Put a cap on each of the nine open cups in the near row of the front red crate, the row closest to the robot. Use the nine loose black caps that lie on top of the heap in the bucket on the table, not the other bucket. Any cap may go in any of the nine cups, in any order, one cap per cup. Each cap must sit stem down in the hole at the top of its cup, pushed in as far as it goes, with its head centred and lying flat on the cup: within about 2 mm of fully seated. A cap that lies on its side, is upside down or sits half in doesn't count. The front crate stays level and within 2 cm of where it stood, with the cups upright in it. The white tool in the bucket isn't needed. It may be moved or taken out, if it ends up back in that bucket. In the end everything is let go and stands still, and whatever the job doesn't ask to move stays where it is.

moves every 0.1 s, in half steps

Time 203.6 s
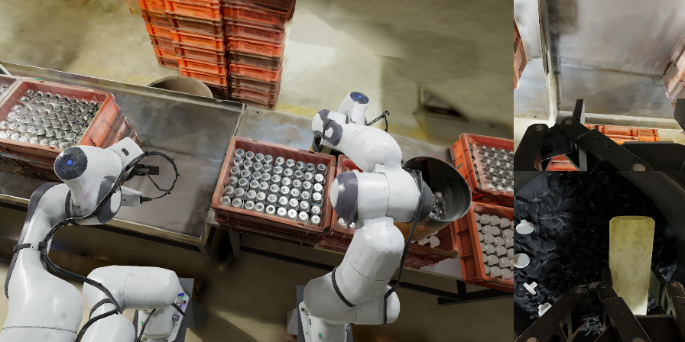C561 R580761429491600502405490529040e572644321 L408700369504589545400501507088e411654220

hold
hold
R499502496
R499502496
R499502496500500500515
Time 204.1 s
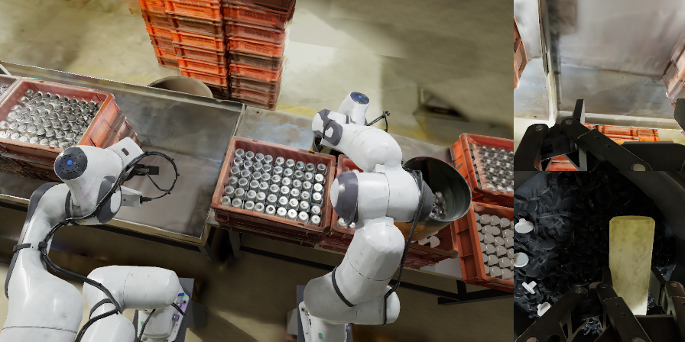C561 R580761430490599503405490529040e572644321 L408700369504589545400501507088e411654220

R499502496500500500515
R499502496500500500515
R499500496500500500510
R502494498
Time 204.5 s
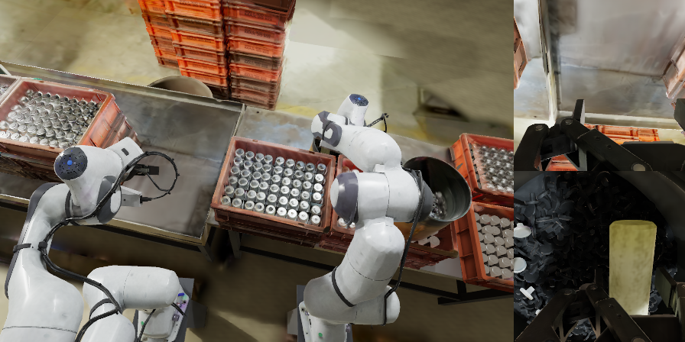C561 R580763429490599503405490529055e572644321 L408700369504589545400501507088e411654220

R502490502
R502490502
R502490502
R500490502
R500490502
R500492502
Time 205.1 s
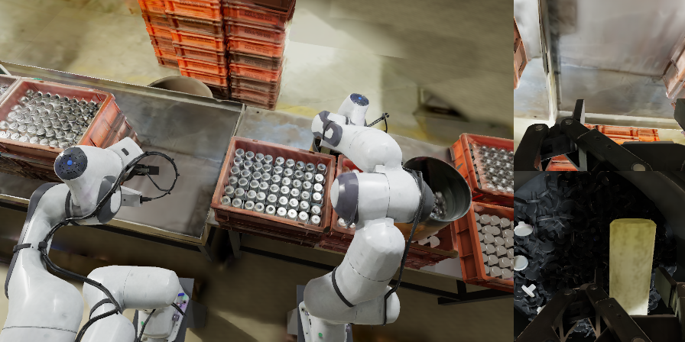C561 R580762429490599504405490529055e572643321 L408700369504589545400501507088e411654220

R506476497494494499500
R513458494489486498500
R525456490483476495500
R539460488478468491500
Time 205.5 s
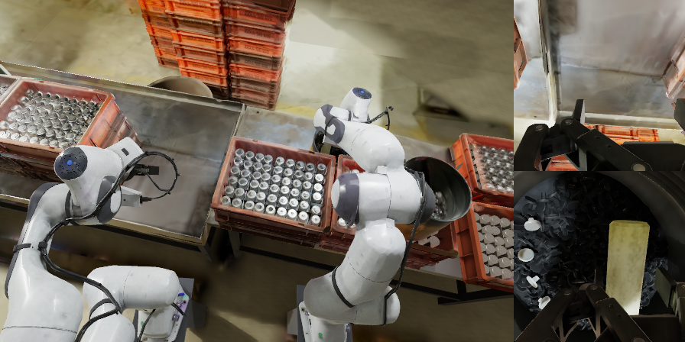C561 R580756428489599498403490522055e572643320 L408700369504589545400501507088e411654220

R549476488475462486500
R555492489475458482500
R556506495474458478500
R555514499474458476500
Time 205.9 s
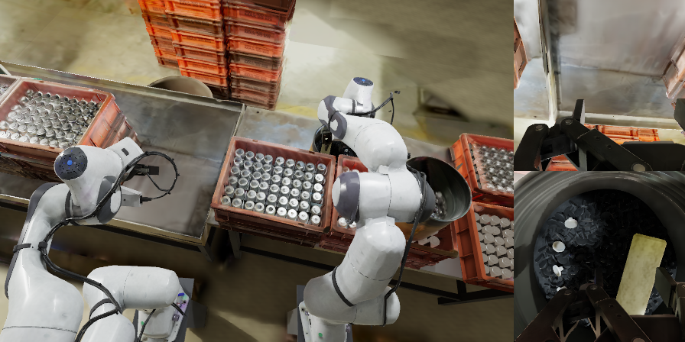C561 R586751424496599485400496502055e573644322 L408700369504589545400501507088e411654220

R555514501474458474470
R551512504474458474470
R549508504476460474471
R547504505479464473486
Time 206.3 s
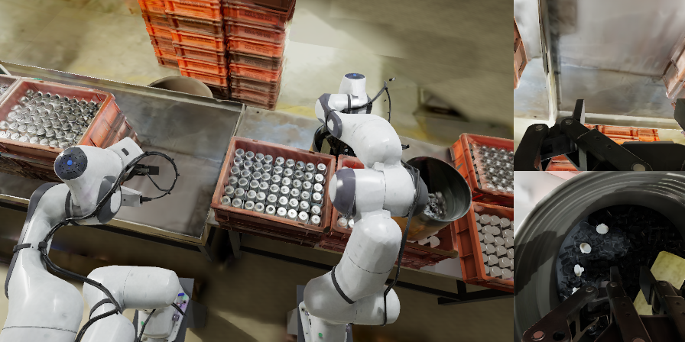C561 R592751422509596474402504481025e573648326 L408700369504589545400501507088e411654220

R543504505484470476500
R539504504486476478500
R537502504489480480500
R537502504491482479500
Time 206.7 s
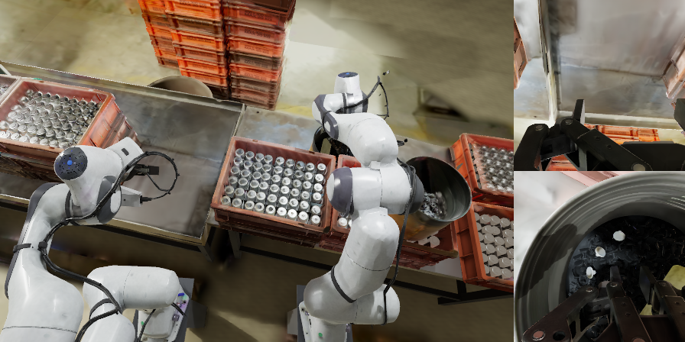C561 R595750421518594470405508469025e572649328 L408700369504589545400501507088e411654220

R537502504493484481500
R537502504493484481500
R533504505493486483500
R527504504494490485500
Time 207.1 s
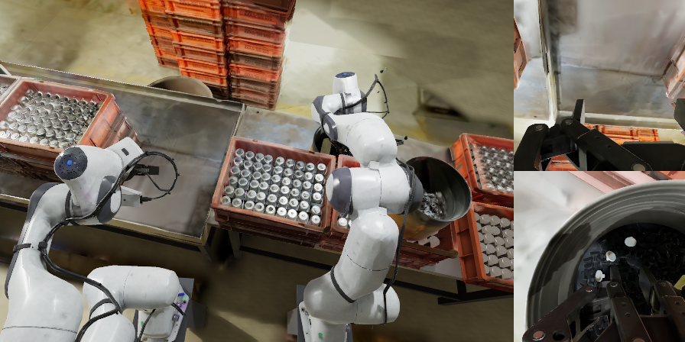C561 R598749421523592469408511463025e572650328 L408700369504589545400501507088e411654220

R521506507496494486500
R517508507496496486500
R517508507496496488500
R518508509498496488500
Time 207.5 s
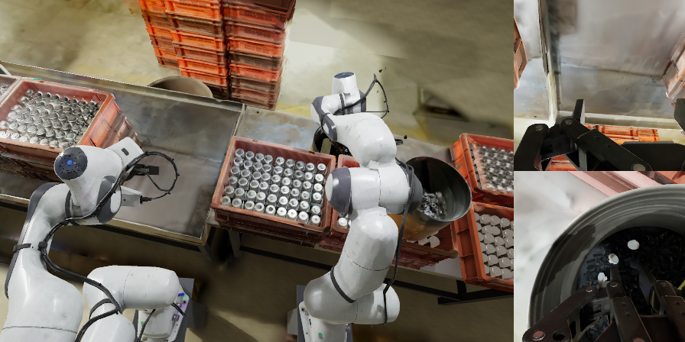C561 R599749420526591469409513462025e571650328 L408700369504589545400501507088e411654220

R514508510498498490500
R507506509499500494500
R505504505
hold
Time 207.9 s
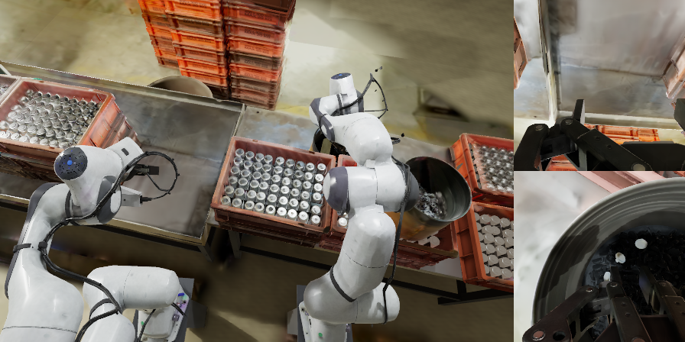C561 R601751422529590468410515460025e571651330 L408700369504589545400501507088e411654220

hold
R500496498
R498496498
R497498496
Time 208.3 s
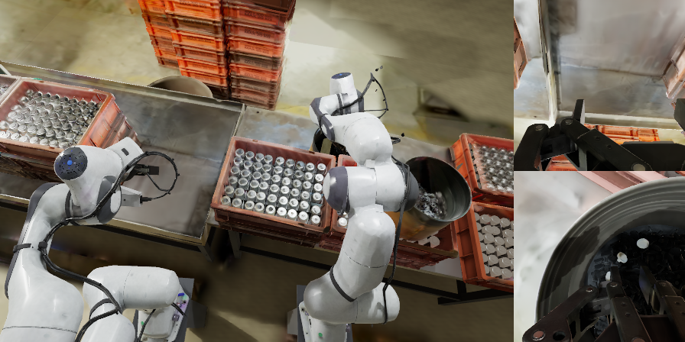C561 R601750422529590468409515461025e571652330 L408700369504589545400501507088e411654220

R497498496
R497500496
R497500496
R497500496
R497500496
R505522493
R513540490
R517552489
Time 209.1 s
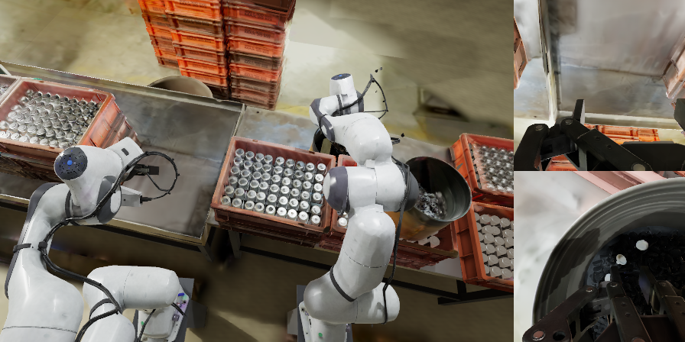C561 R601752421529590467409515461025e571652330 L408700369504589545400501507088e411654220

R520556489
R520552489
R518544489
R515536492
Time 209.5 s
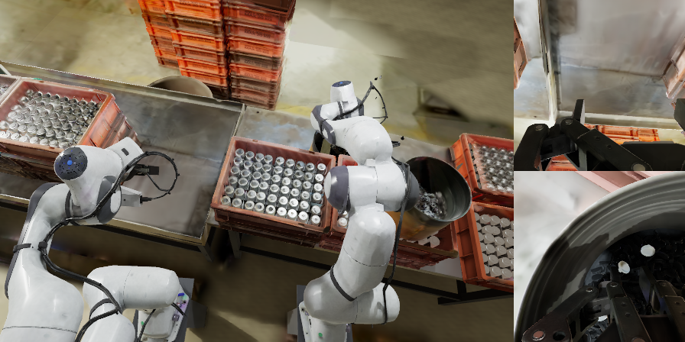C561 R603759419529590467409515461025e572652331 L408700369504589545400501507088e411654220

R511524494
R511522494
R511522494
R511522494
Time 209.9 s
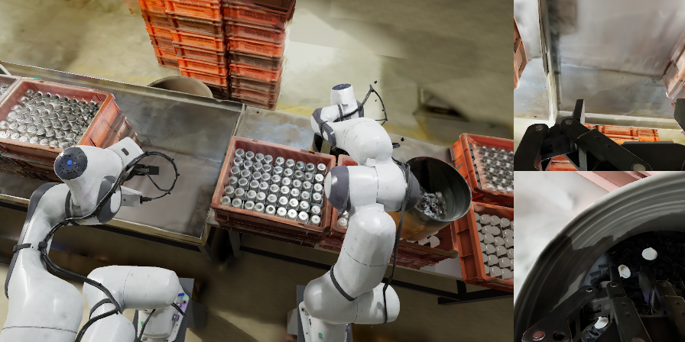C561 R604761418529590467409515461025e572652331 L408700369504589545400501507088e411654220

R511520494
R511518494
R509516494
R510514496
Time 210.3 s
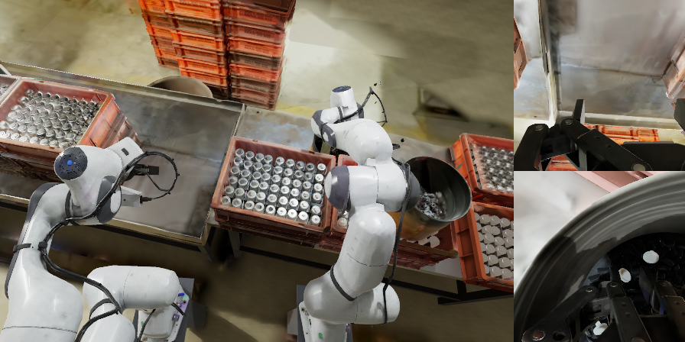C561 R604763417529590467409515461025e572652331 L408700369504589545400501507088e411654220

R510510496
R510508498
R508506499
R508506501
R508506501
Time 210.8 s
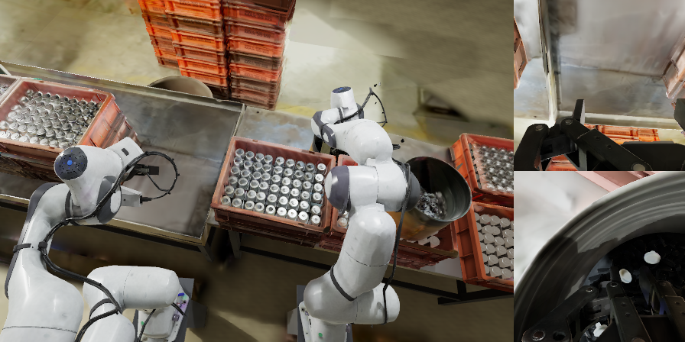C561 R604763417529590467409515461025e572652331 L408700369504589545400501507088e411654220

R508506499
R506502497
hold
hold
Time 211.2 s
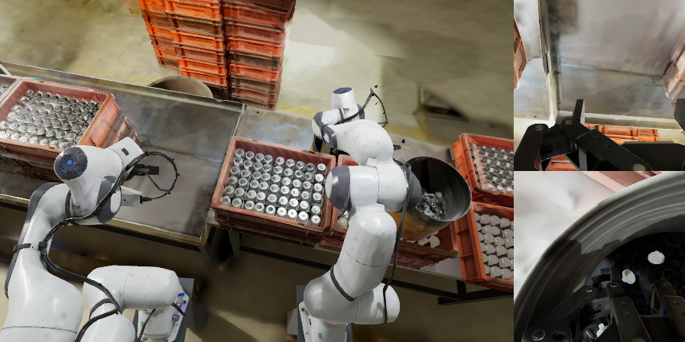C561 R605764417529590468409515461025e572652331 L408700369504589545400501507088e411654220

hold
hold
hold
hold
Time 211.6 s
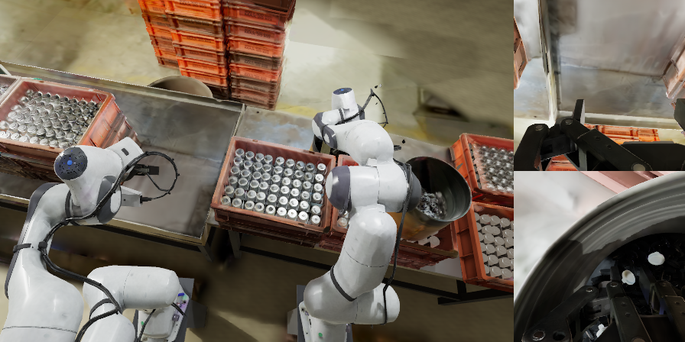C561 R605764417529590468409515461025e572652330 L408700369504589545400501507088e411654220

hold
R500500498500500500476
R500500498500500500476
R500500500500500500477
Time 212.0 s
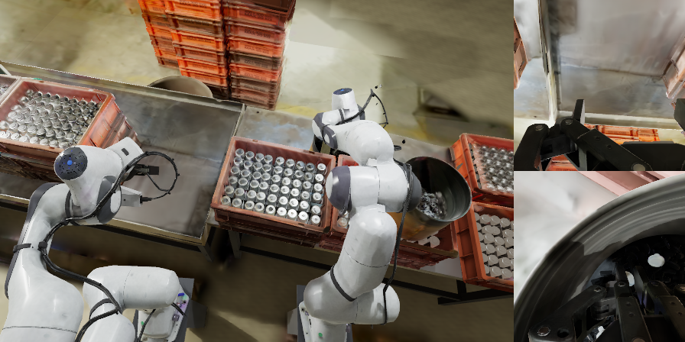C561 R605764416529590468409515461013e572652330 L408700369504589545400501507088e411654220

R498500502500500500488
R498500502500500500488
R498500502500500500488
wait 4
R496488503500498500490
R497476505
R490472514500482500490
R482468525500466500490
R475474532500454500490
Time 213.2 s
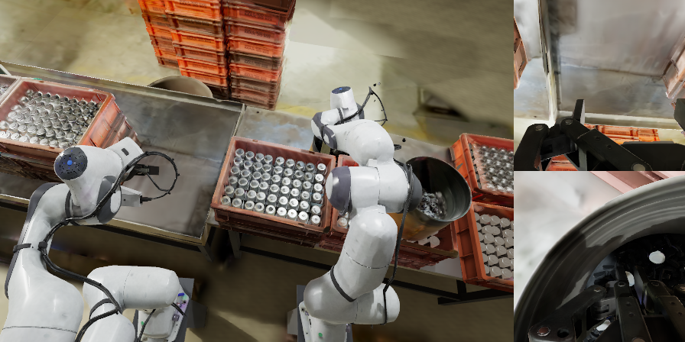C561 R605761419532590471413516454013e572651329 L408700369504589545400501507088e411654220

R471482535498448500490
R472488531498446500490
R474492528498444500490
R476494526498448502490
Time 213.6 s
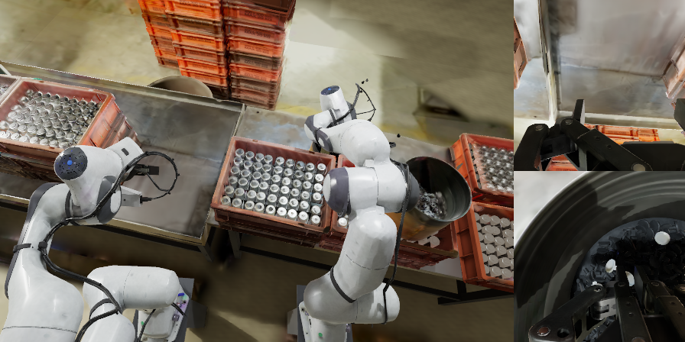C561 R600760425539590481427517433013e570650329 L408700369504589545400501507088e411654220

R477494522496454503490
R481492519496460503490
R488492512498472500490
R493498505498480500490
